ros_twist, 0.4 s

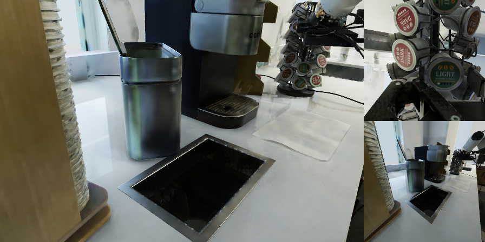R 436 -566 233, 20 -86 -47, 97 23 0, 62. Camera 427 454 297, 41 -81 -42, -89 -46 4

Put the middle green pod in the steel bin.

twist: {linear: {x: 0.000, y: -0.002, z: 0.001}, angular: {x: 0.00, y: 0.00, z: 0.00}}
gripper: {position: 0.062}
